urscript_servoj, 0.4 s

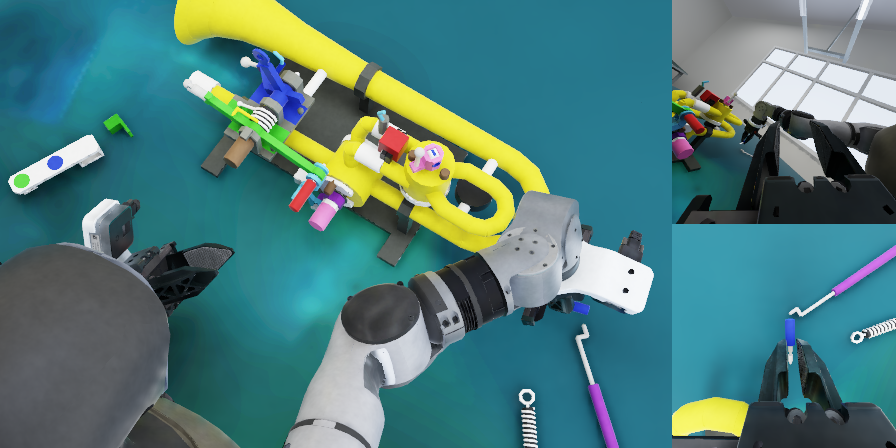R joints -77 -7 -81 37 10 40 -75, 338 -298 55, 1 -34 -94, -100 -2 0, 9. L joints -7 53 -54 -22 -86 -32 -46, 192 27 200, 42 -75 52, -79 -1 61, 32. Camera 6 -175 949, 33 14 -93, 40 -92 0
servoj([-1.3370, -0.1255, -1.4099, 0.6520, 0.1700, 0.7022, -1.3020]) # right
rq_move(227) # right
servoj([-0.1306, 0.9266, -0.9488, -0.3854, -1.4945, -0.5612, -0.8001]) # left
rq_move(155) # left

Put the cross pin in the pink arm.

servoj([-1.3481, -0.1325, -1.4114, 0.6620, 0.1792, 0.7011, -1.3077]) # right
rq_move(255) # right
rq_move(157) # left
